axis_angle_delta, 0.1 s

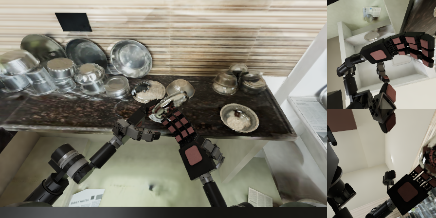R 414 -84 198, 60 -19 78, 42 90 -10, 117, tips -36 84 169, 63 205 222, 70 228 193, 65 253 166. L 442 11 178, -3 -74 67, -57 56 60, 117, tips -32 -92 163, 62 -216 209, 59 -243 184, 53 -260 151. Base. Camera 110 1 685, 66 1 -75, 0 -100 -1

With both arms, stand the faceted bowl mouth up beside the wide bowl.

right position: 0.0 -0.8 -0.5; rotation: 0.96 0.25 -0.14 3.9; gripper: 11.7; thumb: 0.0 0.0 0.0; index: 0.0 0.0 0.0; middle: 0.0 0.0 0.0; ring: 0.1 0.0 0.0
left position: -0.1 -0.6 -0.6; rotation: 0.56 -0.80 -0.21 2.7; gripper: 11.7; thumb: 0.0 0.0 0.0; index: -0.1 0.0 0.0; middle: 0.0 0.0 0.0; ring: 0.0 0.0 0.0
base: 0.0 0.0 0.0
